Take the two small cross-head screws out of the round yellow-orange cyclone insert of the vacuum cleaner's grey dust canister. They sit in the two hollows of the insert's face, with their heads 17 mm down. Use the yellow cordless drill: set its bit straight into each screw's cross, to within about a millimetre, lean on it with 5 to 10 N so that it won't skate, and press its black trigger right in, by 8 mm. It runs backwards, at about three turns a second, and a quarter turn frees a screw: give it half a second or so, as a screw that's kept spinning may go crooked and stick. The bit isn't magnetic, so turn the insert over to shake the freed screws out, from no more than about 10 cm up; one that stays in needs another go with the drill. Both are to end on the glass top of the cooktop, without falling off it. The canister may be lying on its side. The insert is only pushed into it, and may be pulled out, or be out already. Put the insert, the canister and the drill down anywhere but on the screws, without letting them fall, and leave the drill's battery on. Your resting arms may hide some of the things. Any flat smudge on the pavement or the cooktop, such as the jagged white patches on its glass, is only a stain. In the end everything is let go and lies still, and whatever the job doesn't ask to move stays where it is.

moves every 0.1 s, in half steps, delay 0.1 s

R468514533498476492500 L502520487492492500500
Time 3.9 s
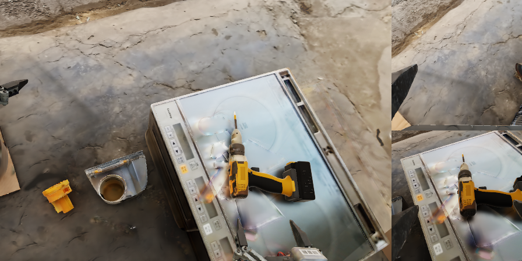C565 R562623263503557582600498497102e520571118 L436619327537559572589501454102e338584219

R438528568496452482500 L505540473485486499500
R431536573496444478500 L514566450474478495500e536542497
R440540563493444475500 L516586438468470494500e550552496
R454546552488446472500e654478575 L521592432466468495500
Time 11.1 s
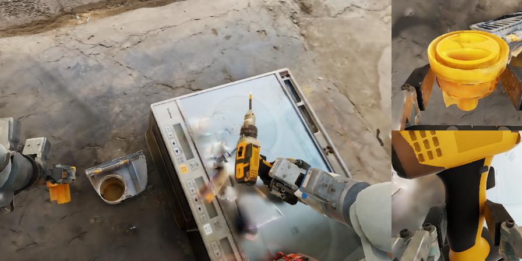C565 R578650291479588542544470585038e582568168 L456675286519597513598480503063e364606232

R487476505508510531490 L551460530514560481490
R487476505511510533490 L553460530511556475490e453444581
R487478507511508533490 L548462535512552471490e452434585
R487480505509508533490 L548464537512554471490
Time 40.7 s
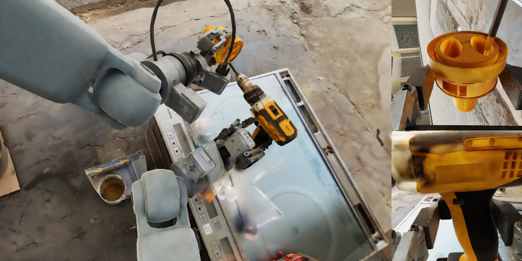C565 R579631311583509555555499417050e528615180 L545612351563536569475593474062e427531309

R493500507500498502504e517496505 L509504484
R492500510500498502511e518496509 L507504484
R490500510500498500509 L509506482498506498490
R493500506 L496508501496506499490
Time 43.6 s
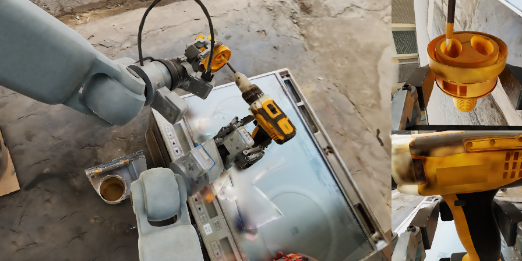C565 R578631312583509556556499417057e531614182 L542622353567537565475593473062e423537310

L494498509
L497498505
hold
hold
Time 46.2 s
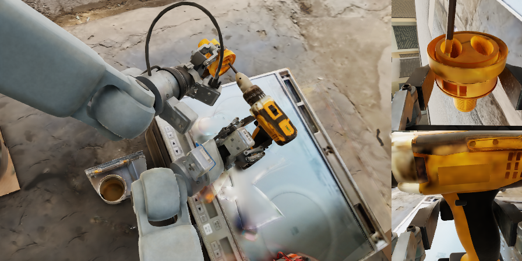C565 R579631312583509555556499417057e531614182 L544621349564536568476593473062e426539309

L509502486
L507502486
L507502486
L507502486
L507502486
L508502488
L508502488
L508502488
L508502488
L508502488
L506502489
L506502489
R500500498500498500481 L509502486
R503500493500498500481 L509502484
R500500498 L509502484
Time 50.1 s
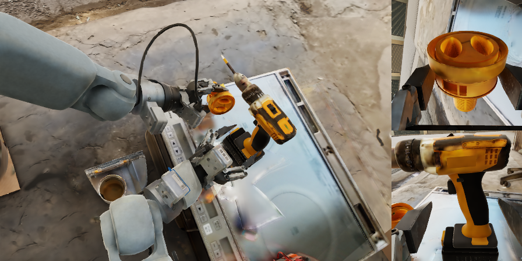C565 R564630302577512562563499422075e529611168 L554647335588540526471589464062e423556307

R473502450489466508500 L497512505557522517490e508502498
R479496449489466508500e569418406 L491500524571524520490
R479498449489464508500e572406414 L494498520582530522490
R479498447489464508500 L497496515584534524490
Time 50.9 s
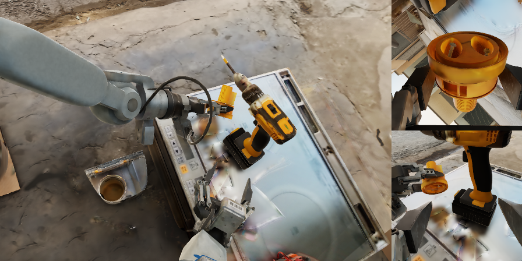C565 R553631286540530587591499459075e557578141 L555650332588539526453568556062e433550306

R493500477495484503500 L496496511539514510490
R494500481494486501500 L495496513530510508490e494500501
R495500485496490501500 L497494517526508505490e490504502
R495498487498492502500e515468495 L497496515526508505490
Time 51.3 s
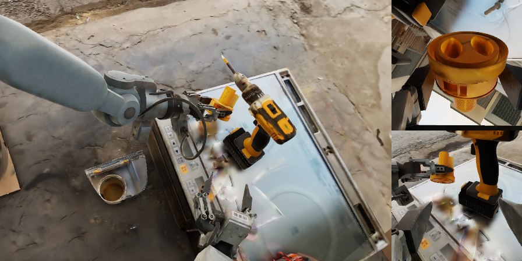C565 R551632282530534589595500469075e565567139 L555650332588539527456548576062e435549305

R495500487496492503500 L495496515530508506490
R498500488496492501500 L497494515534510507490
R496498491498492500500 L499494515534512507490
R498500490498494500500 L498494513524508505490
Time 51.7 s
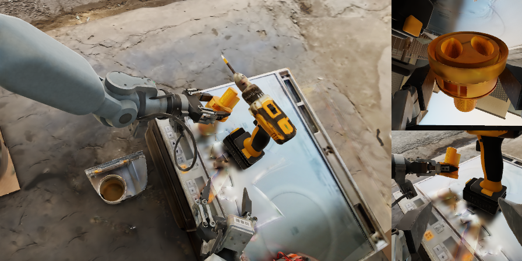C565 R550632280524536590597501474075e569560139 L554650332588538527461527588062e435549305

R501500494 L497494515511500502490
R502500498 L498492513e488506502
L500492510e488508502
L497496513
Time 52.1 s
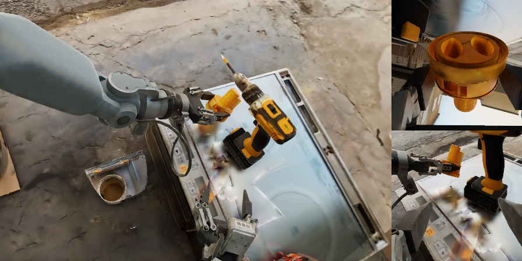C565 R549632279522537590597500476075e571557140 L555650332588538527464519591062e434549305

L496498511
L496498511
L496498511
L497498507
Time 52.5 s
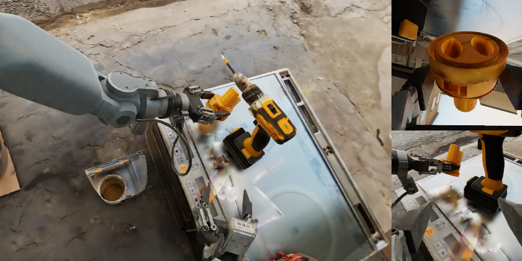C565 R550632279522537590597500476075e571557140 L554650333588538528463519591062e434549305

hold
hold
hold
L489494496473490487490
L480488492444482477490
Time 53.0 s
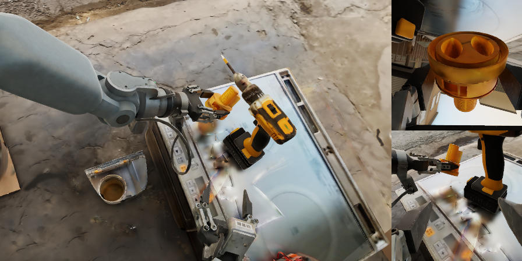C565 R550632279522536590597500476075e571557140 L554649333589537528462523589062e431551306

L469490486427478472490
L472482481422474467490e399568494
L471482479420472467490e403570485
L473482477417474466490
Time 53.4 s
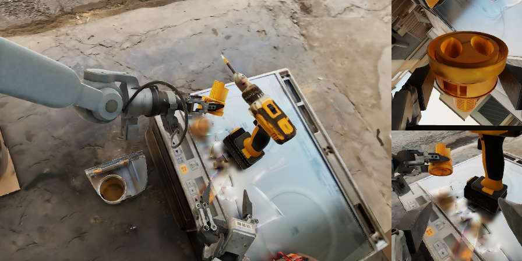C565 R550632279522536590597500476075e571557140 L547647332591533526458571557062e414560306

L475480477419474465490
L472486481419474465490
L473490477419474465490
L471494479422474467490
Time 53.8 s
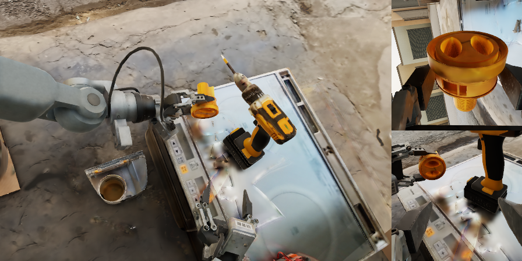C565 R550632279522536590597500476075e571557140 L541644329593526527474596496062e399572301

L471496477421474465490
L471500479419474465490
L469504480420476467490e462536465
L469502480422474467490e465530466
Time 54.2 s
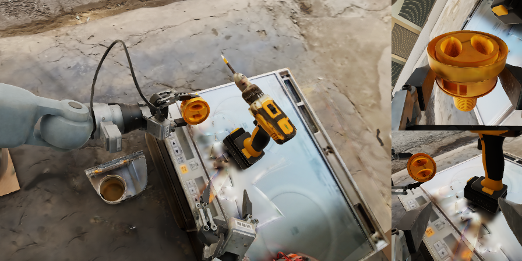C565 R550632279522536590597500476075e571557140 L534644327592521532503579439062e389582293

L471502479422474467490
L472502475421476465490
L474504481428476468490
L474510483433478471490
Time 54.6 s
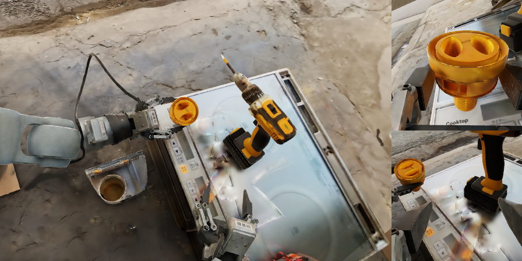C565 R550632279522536590597500476075e571557140 L527646324590521539532529410062e382588285

L489512486462488483490
L499516494491498496490
L504514499
L502512502
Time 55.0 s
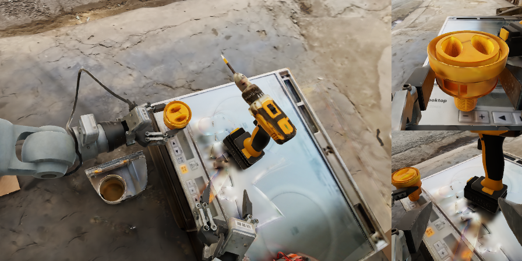C565 R550632279522536590597500476075e571557140 L524650322589521540541504409062e380592280

L502508498
L503504495
L503502495502500498529
L503502495502500498529
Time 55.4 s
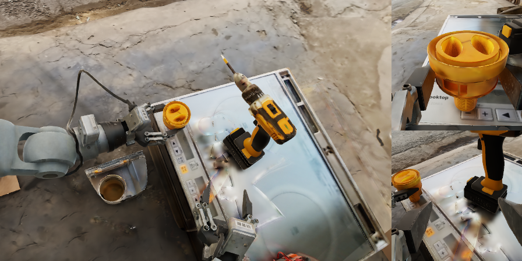C565 R550632279522536590597500476075e571557140 L524651323589521541541504409063e380593280

L503502495500500500526
L504498497500500500509
L503496495
L504496497
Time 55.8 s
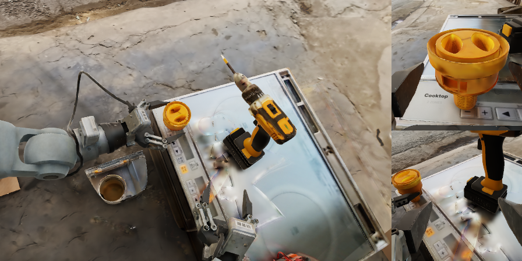C565 R550632279522536590597500476075e571557140 L524652323589521541541504409090e381593280

hold
hold
L480496490
L459490480
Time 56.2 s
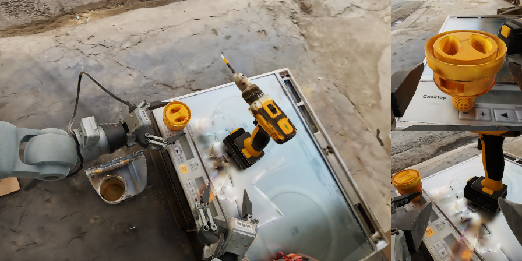C565 R550632279522536590597500476075e571557140 L524651322589520541541504409090e379593280

L441480471
L440464465
L457436472
L476416481
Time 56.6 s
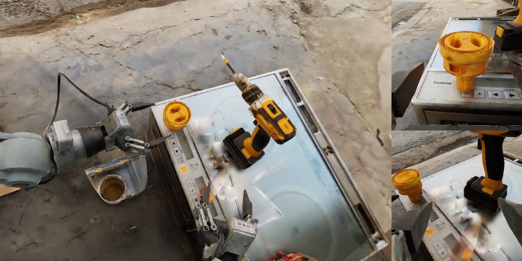C565 R550632279522536590597500476075e571557140 L513646318589521541541505409090e369588278

L488414490e464458515
L491428494e472462514
L492452491
L495464495
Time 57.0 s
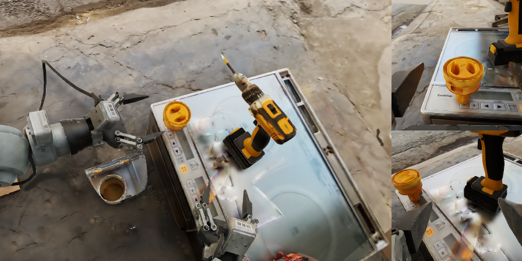C565 R550632279522536590597500476075e571557140 L510631315589520541541504409090e362581280

L496482501
L498492502
L496500503
L496500503
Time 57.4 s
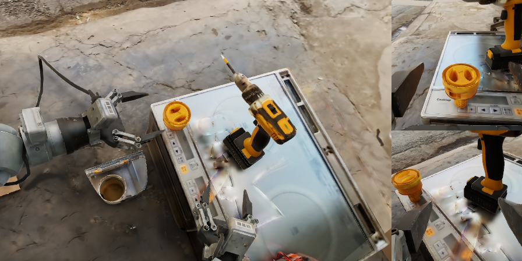C565 R550632279522536590597500476075e571557140 L509628314589520541541504409090e360579280

L497500505
hold
hold
hold
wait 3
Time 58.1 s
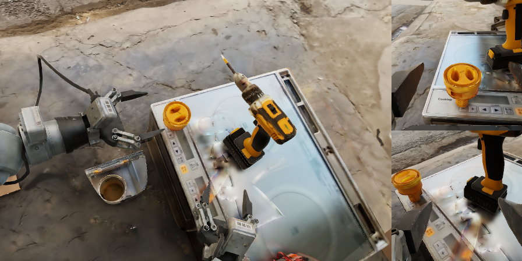C565 R550632279522536590597500476075e571557140 L509628315589520541541504409090e360579280

hold
hold
hold
hold
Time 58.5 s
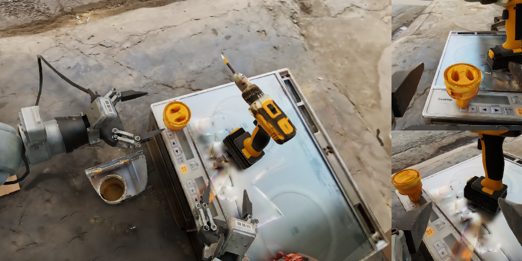C565 R550632279522537590597500476075e571557140 L509628315589520541541504409090e360579280

hold
hold
hold
hold
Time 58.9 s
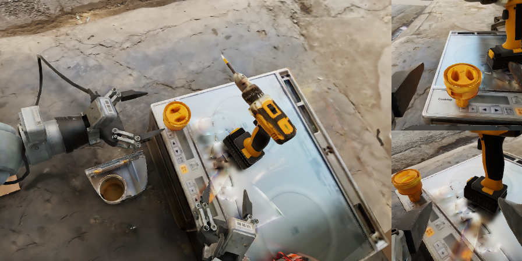C565 R550632279522537590597500476075e571557140 L509628315589520541541504409090e360579280

done
